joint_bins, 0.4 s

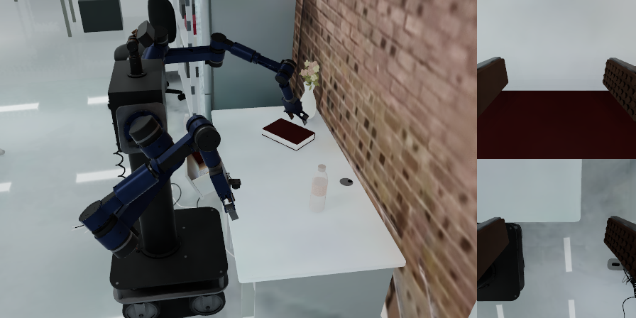R joints -147 59 143 -79 102 16, 239 -505 252, 29 1 -96, -1 -100 -1, 75. L joints 6 66 -45 108 -67 99, 688 357 54, 39 30 -87, 62 -79 0, 75. Camera 105 -1553 1169, 12 82 -56, 99 -14 0

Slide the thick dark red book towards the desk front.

128 128 128 128 128 128 254 135 135 136 131 135 127 255
